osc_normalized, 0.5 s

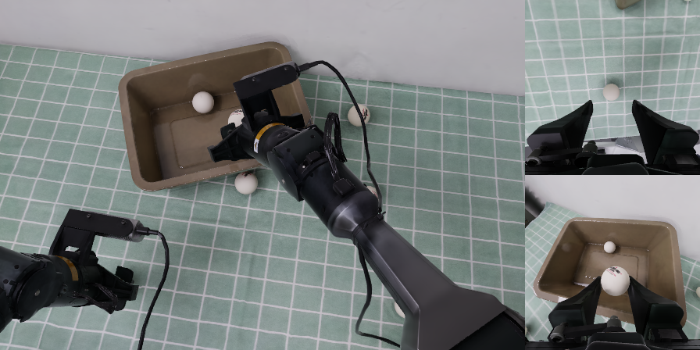R 458 70 132, 51 42 -75, 55 -83 -9, 39. L 204 234 93, 16 -6 -99, -6 -100 5, 63. Camera 131 -9 753, 37 6 -93, 13 -99 -1

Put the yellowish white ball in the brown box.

[0.025, 0.026, -0.003, 0.012, -0.018, 0.014, 0.31, -0.012, 0.001, -0.058, 0.005, 0.009, -0.008, -0.27]
